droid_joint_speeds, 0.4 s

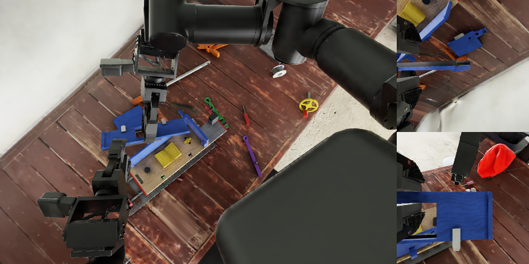R joints -64 -27 62 -79 -56 75 49, 406 4 262, -32 67 -67, 68 -34 -65, 18. L joints -9 53 -33 -131 134 -4 47, 414 77 286, 51 -54 -67, 45 -50 74, 33. Camera 180 48 953, 18 -20 -96, -75 -66 0

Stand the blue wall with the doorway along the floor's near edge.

[0.00, 0.00, 0.01, 0.00, -0.02, -0.01, -0.01, 1.00, 0.00, -0.01, 0.00, 0.00, 0.01, 0.00, 0.01, 0.60]
